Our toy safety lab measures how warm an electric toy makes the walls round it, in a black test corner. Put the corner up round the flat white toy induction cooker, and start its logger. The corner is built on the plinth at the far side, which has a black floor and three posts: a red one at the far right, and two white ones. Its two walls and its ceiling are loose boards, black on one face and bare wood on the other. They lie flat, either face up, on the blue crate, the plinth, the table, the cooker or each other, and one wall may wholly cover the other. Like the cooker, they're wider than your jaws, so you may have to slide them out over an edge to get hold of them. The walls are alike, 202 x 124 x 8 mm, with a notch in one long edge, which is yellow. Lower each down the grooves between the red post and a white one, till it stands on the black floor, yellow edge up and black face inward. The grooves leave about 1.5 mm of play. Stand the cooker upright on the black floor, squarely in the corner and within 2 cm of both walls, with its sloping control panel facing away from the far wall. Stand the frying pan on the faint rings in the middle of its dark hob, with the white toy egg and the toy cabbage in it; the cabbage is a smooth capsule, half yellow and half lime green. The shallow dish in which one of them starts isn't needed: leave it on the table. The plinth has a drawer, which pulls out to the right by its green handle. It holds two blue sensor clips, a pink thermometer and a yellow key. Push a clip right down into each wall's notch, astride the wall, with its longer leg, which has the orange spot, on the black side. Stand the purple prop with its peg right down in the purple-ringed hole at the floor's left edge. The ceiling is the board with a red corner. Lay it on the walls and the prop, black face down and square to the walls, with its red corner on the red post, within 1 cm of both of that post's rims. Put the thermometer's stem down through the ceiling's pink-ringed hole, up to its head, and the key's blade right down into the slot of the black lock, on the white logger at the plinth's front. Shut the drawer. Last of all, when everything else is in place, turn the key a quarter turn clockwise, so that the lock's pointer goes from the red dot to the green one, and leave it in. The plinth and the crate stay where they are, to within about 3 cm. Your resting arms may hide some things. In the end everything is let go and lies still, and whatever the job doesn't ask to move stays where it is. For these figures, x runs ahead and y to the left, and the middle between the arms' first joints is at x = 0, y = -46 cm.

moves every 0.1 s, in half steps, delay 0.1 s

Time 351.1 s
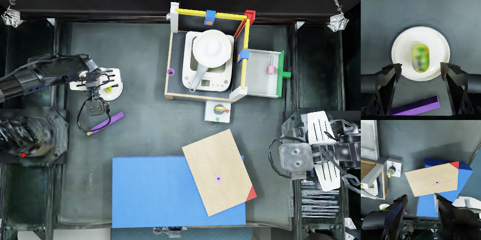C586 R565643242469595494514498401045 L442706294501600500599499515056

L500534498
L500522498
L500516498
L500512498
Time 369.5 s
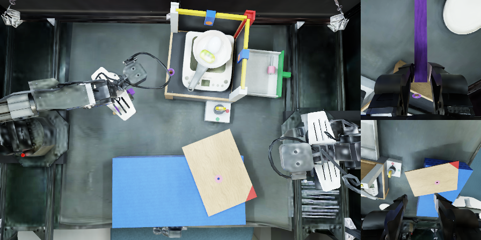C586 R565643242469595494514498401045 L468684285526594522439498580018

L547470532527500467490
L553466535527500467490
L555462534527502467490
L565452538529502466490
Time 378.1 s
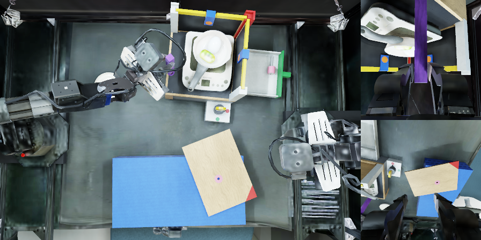C586 R565643242469595494514498401045 L500663306566551555437499577018

L498478500
L498478500
L500482500
L501488498
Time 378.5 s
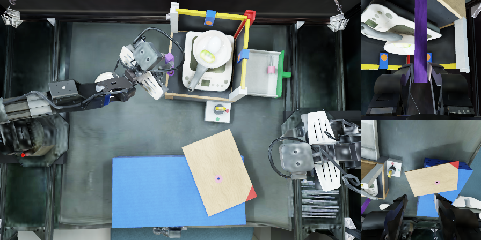C586 R565643242469595494514498401045 L500662306567550555436499577018

L502492500
L501496498
L501496498
hold
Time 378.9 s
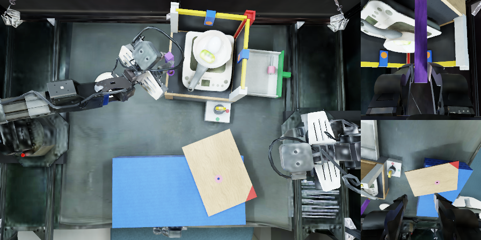C586 R565643242469595494514498401045 L500660306567549556436499577018

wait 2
L502508500
L500512502
L500516500
L500522498
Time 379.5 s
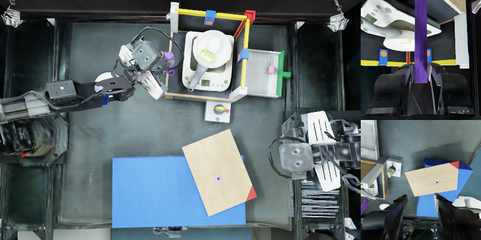C586 R565643242469595494514498401045 L500660306567548556436499577018

L499530496
L498534499
L495540497498502507490
L495542497498502507490
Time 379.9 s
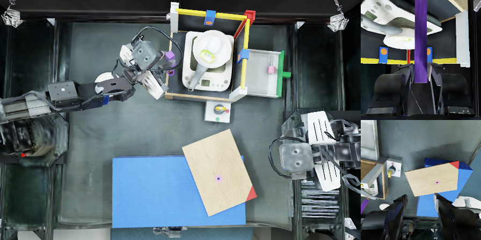C586 R565643242469595494514498401045 L500659306568547556436500577018

L495544497497500505490
L496544499498500507490
L496538499498500507490
L495532497498500507490
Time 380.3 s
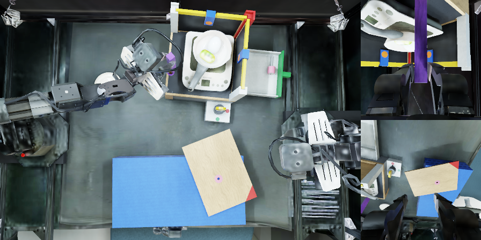C586 R565643242469595494514498401045 L501662306569547556437500578018

L493532498498500507490
L493530498497500505490
L493530498497500505490
L493530498497500505490
